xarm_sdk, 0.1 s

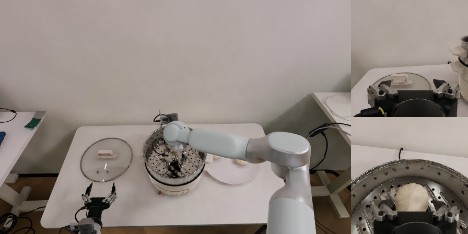R 623 -27 168, 50 6 -87, 12 -99 0, 89. L 413 272 165, 97 7 -24, 5 -100 -6, 90. Camera 13 -37 1001, 68 0 -73, -1 -100 0
right.set_servo_cartesian([622.9, -26.7, 168.4, 179.8, -29.9, 7.1])
right.set_gripper_position(838)
left.set_servo_cartesian([412.5, 272.2, 165.3, -165.0, -75.6, -11.4])
left.set_gripper_position(850)

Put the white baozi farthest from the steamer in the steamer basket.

right.set_servo_cartesian([622.5, -26.6, 183.2, 179.8, -29.9, 7.0])
right.set_gripper_position(850)
